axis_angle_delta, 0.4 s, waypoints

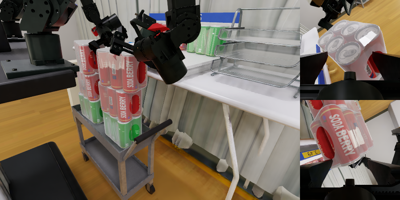R 238 -232 98, 25 93 -27, -85 35 39, 86. L 267 -74 99, -25 -91 -33, -82 38 -43, 86. Camera -86 -667 205, 61 65 -45, 73 -68 2

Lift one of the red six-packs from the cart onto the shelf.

right position: -2.7 2.1 2.4; rotation: 0.27 0.72 0.63 8.1
left position: 0.7 -1.4 5.6; rotation: -0.77 -0.61 -0.16 10.4
